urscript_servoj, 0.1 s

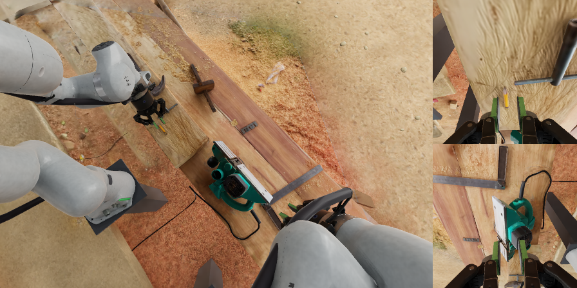R joints 3 -24 10 -143 23 121 92, 401 -149 297, 0 26 -97, -100 0 0, 28. L joints 19 -7 10 -162 -30 139 -34, 295 399 86, -1 -38 -92, 100 -2 0, 28. Camera 262 -10 878, 19 22 -96, 76 -64 0
servoj([0.0563, -0.4223, 0.1794, -2.5032, 0.4002, 2.1120, 1.5972]) # right
rq_move(172) # right
servoj([0.3235, -0.1242, 0.1737, -2.8311, -0.5218, 2.4334, -0.6013]) # left
rq_move(175) # left

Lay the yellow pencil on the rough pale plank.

servoj([0.0566, -0.4205, 0.1798, -2.5017, 0.4013, 2.1116, 1.5993]) # right
rq_move(173) # right
servoj([0.3840, -0.3296, 0.1853, -2.8124, -0.3499, 2.2364, -0.7455]) # left
rq_move(172) # left
